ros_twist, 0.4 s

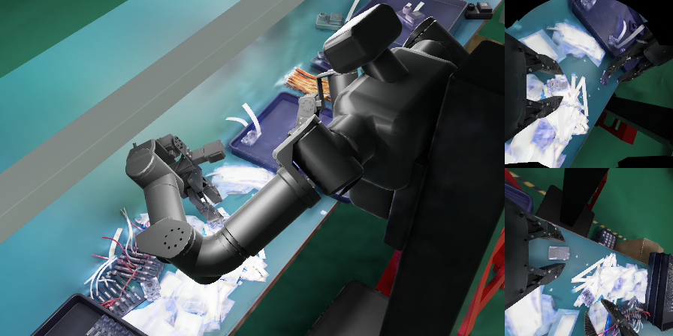R 202 36 54, -20 47 -86, 92 38 0, 56. L 316 193 57, -36 -35 -86, -69 72 0, 57. Camera -427 951 1253, 45 -55 -70, -77 -64 0

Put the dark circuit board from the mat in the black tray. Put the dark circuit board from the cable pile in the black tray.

right_twist: {linear: {x: -0.002, y: -0.001, z: -0.015}, angular: {x: 0.00, y: -0.01, z: 0.00}}
right_gripper: {position: 0.056}
left_twist: {linear: {x: 0.000, y: -0.002, z: -0.018}, angular: {x: 0.00, y: -0.01, z: 0.02}}
left_gripper: {position: 0.056}
